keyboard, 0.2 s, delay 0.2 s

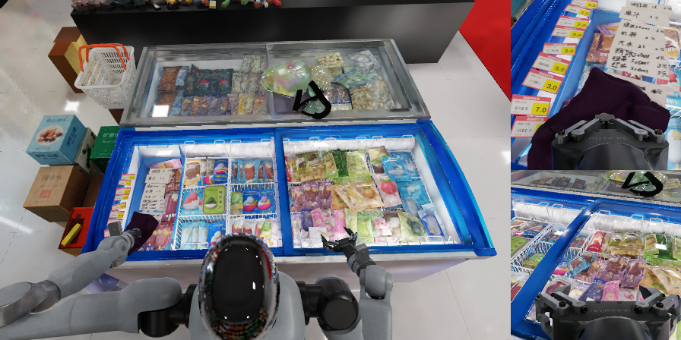R 303 1117 399, -23 57 79, 95 -2 30, 102. L -569 1218 447, -14 81 57, 97 -1 26, 0. Camera 1480, -1 85 53, 100 2 0

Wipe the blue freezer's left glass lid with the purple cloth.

L> a1 r28 w2
